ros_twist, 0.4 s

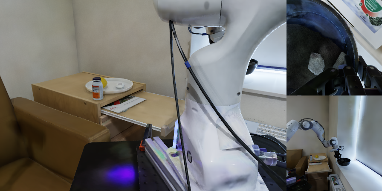R 636 -299 186, 2 -28 -96, -3 96 -28, 10. Camera -412 173 412, 94 -7 -34, -7 -100 0

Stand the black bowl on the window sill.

twist: {linear: {x: 0.016, y: -0.032, z: -0.044}, angular: {x: 0.00, y: -0.01, z: -0.03}}
gripper: {position: 0.000}
